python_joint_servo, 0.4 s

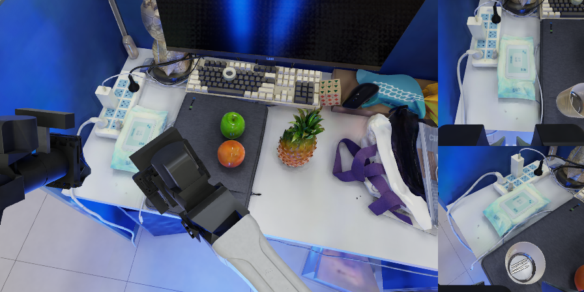R joints 51 122 113 -31 0 -2, 361 139 176, 49 60 -63, 79 -61 2, 74. L joints 5 78 75 -46 2 2, 337 331 206, 65 2 -76, 5 -100 1, 14. Camera 159 -20 763, 47 12 -88, 20 -98 -2
right.servo_j([0.888, 2.121, 1.976, -0.537, -0.007, -0.030])
right.gripper.move(0.074)
left.servo_j([0.093, 1.358, 1.305, -0.807, 0.034, 0.030])
left.gripper.move(0.014)

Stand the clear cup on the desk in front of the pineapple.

right.servo_j([0.892, 2.146, 1.991, -0.561, -0.002, -0.002])
